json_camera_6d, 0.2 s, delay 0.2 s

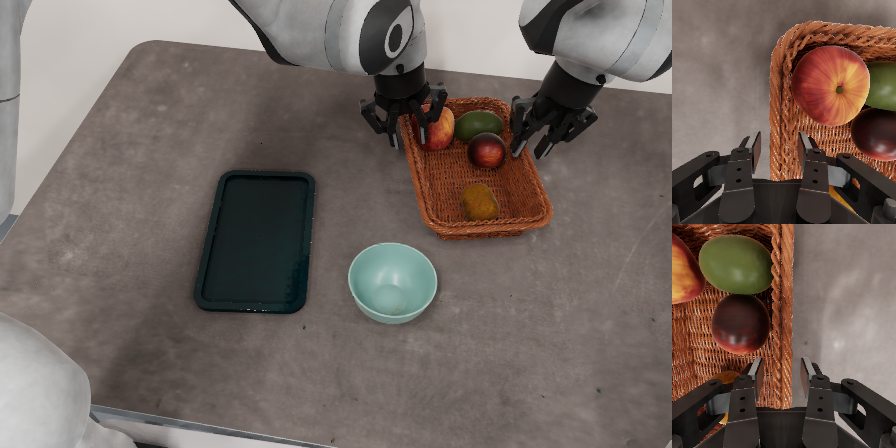R 309 -123 902, -21 62 76, 97 8 21, 34. L 118 -144 924, 21 60 77, 98 -19 -11, 34. Camera 713, 0 -62 -78
{"right": {"position": [0.309, -0.123, 0.902], "rotation": [-0.074, -0.782, 0.619, 0.974, 0.076, 0.212], "gripper": 0.034}, "left": {"position": [0.118, -0.144, 0.924], "rotation": [-0.077, -0.774, 0.628, 0.975, -0.190, -0.114], "gripper": 0.034}}

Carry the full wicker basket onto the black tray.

{"right": {"position": [0.304, -0.110, 0.917], "rotation": [-0.075, -0.782, 0.619, 0.975, 0.074, 0.211], "gripper": 0.034}, "left": {"position": [0.123, -0.137, 0.939], "rotation": [-0.071, -0.783, 0.619, 0.975, -0.184, -0.122], "gripper": 0.034}}
